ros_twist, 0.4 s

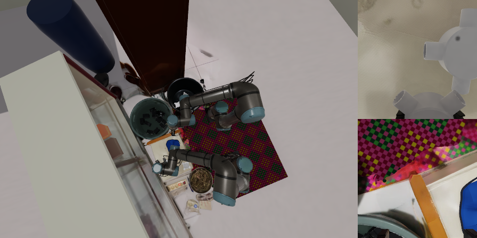R 458 -200 355, 4 3 -100, 30 95 4, 81. L 675 97 219, 8 12 -99, -25 96 10, 52. Camera 450 -31 1459, -6 -21 -98, -95 30 -1

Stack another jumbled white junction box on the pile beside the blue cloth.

right_twist: {linear: {x: 0.032, y: 0.025, z: 0.013}, angular: {x: 0.25, y: 0.36, z: -0.15}}
right_gripper: {position: 0.076}
left_twist: {linear: {x: -0.015, y: -0.011, z: 0.086}, angular: {x: -0.04, y: -0.05, z: 0.06}}
left_gripper: {position: 0.012}
